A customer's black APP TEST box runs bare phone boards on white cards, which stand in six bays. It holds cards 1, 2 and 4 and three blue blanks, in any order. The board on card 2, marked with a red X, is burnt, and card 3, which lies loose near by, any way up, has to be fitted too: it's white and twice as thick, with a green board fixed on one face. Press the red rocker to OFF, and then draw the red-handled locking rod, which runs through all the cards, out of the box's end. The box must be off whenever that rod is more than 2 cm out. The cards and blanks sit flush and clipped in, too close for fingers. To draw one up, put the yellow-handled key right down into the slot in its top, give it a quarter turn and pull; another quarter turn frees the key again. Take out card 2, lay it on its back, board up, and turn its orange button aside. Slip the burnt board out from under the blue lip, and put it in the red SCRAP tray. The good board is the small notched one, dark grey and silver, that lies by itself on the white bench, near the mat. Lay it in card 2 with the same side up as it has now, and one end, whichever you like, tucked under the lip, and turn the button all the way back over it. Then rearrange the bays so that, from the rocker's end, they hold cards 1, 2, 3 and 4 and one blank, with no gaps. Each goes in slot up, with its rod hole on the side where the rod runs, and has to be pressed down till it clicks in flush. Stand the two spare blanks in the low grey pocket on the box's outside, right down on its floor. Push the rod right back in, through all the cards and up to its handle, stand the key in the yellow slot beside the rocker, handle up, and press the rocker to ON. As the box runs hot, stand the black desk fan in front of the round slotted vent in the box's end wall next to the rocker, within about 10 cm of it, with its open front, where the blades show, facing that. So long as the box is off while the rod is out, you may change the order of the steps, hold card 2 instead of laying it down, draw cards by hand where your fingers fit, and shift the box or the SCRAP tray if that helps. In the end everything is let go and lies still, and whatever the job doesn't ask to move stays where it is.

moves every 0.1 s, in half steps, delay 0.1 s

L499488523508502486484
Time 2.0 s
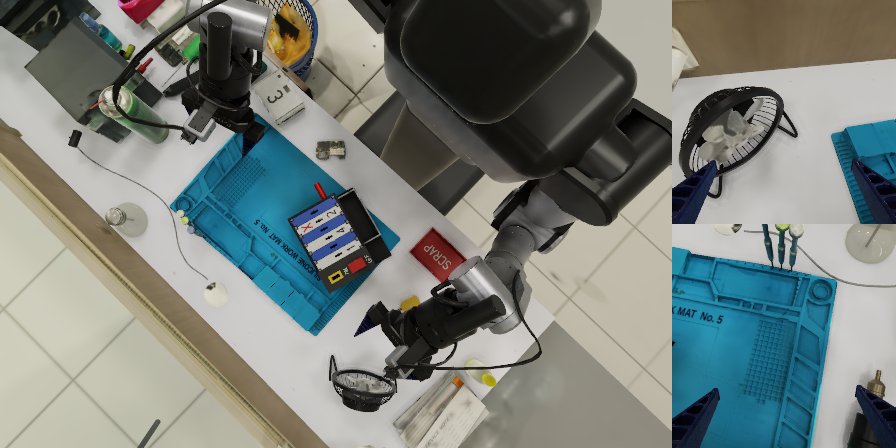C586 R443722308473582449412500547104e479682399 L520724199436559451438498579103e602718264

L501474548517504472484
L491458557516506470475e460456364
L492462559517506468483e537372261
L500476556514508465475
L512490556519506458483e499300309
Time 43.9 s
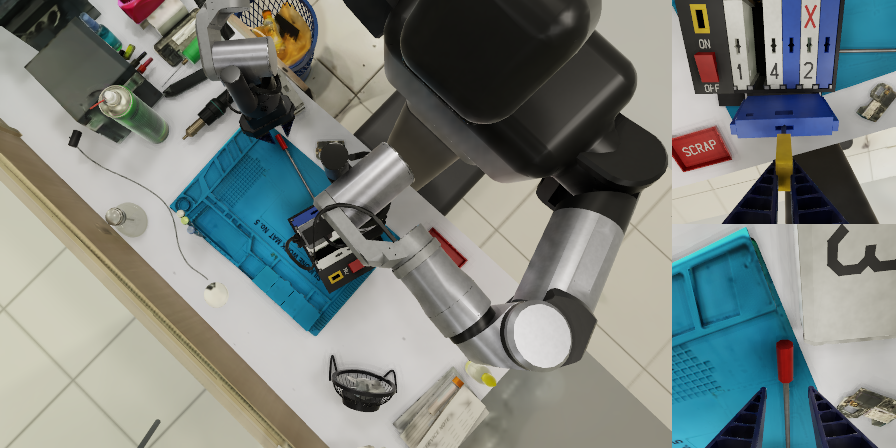C586 R470753320508598484588501548033e463652393 L514709272500600500451500587010e557635225

L501512503
L501508503
L501504503
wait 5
L500530500
L500560500500502500490
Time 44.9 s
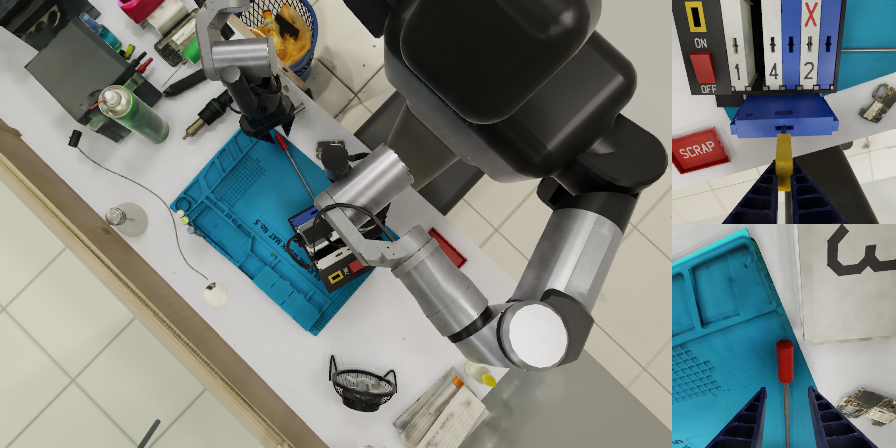C586 R470753320508598484588501548033e463652393 L514712272500600500451500587010e557637225

L504552500
L504550501
L500554500500502500490
L506546500
L502526501
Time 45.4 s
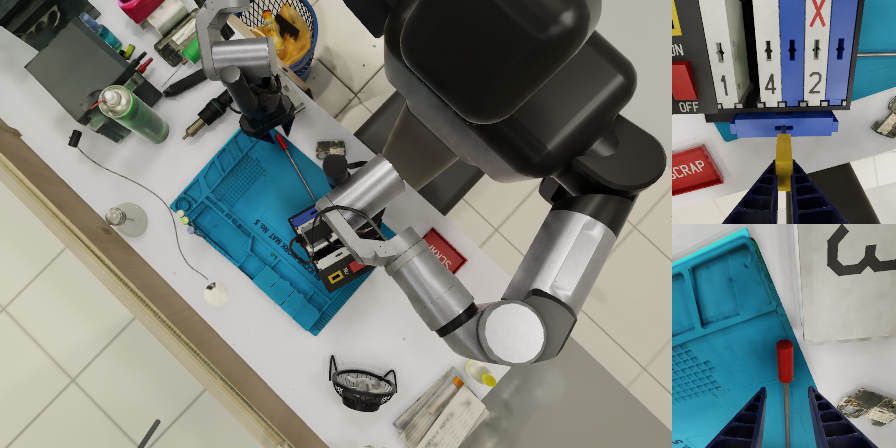C586 R470753320508598484588501548033e463652393 L514725272500600500452500588011e555644225

L500518500
L500510500500456500490e504522495
L501504498500410500490e510522491
L502500501500396500490
L501500498500396500490
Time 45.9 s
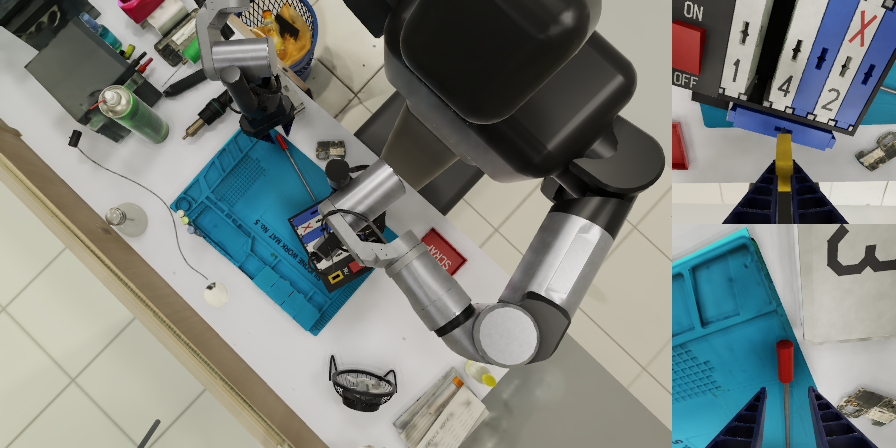C586 R470753320508598484588501548033e463652393 L514729272500600500420501560011e556648224

L500500500500396500490
L501500498500396500490e510520491
L501500498500398500490e509524493
L502500501502398501490
L500490500500442500490
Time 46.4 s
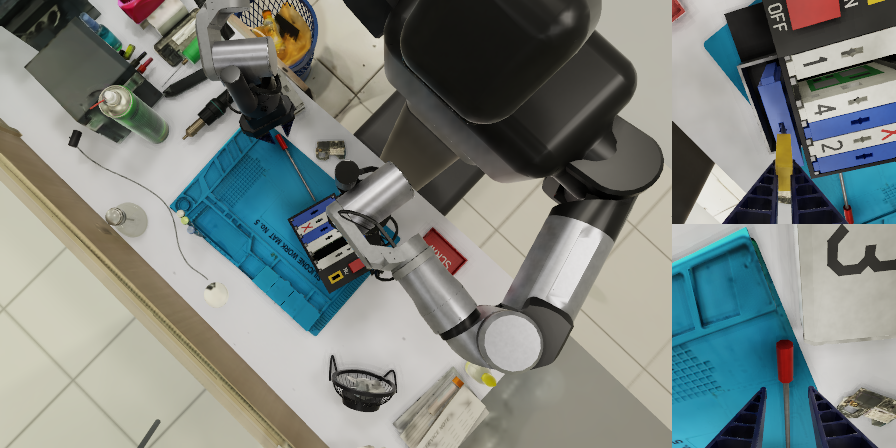C586 R470753320508598484588501548033e463652393 L514729272501600500406501465010e558651222

L501480498500488500490
L499460497
L499446497
L498464499
L499488497e500502500
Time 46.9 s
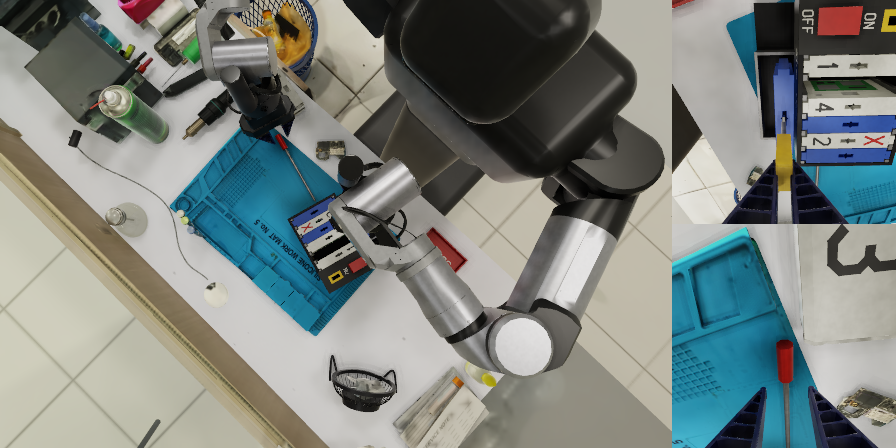C586 R470753320508598484588501548033e463652393 L514722272500600500412501452010e559648222

Le500508500
hold
hold
hold
L500500500500542500490
L500500500500584500490
